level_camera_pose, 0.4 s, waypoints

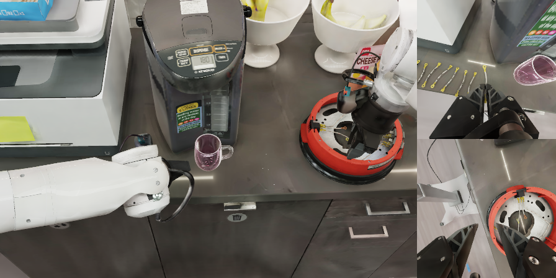R 298 741 489, -15 99 -2, 26 5 96, 34. L -112 800 460, -1 84 54, 97 -13 22, 2. Camera 869, 0 82 57, 100 0 0
R575685372485599498526505596034 L472700365499584554597487522002

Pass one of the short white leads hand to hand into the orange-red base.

R561681371467594502553517583034 L479685366517579558592465520000
